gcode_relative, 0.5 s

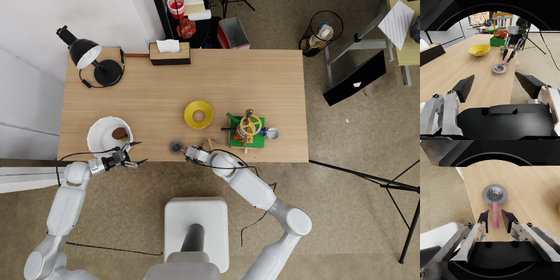R 555 16 35, 24 64 -73, 93 -37 -1, 30. L 555 211 118, 35 -86 -37, -92 -38 0, 89. Camera 474 -110 1127, 13 0 -99, -2 -100 0

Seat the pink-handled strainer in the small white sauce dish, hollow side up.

T1 G91 G1 X2.0 Y6.1 Z-7.6 A-0.4 B-0.1 C0.0 S0.0
T2 G91 G1 X0.0 Y0.0 Z0.0 A0.0 B0.0 C0.0 S89.7
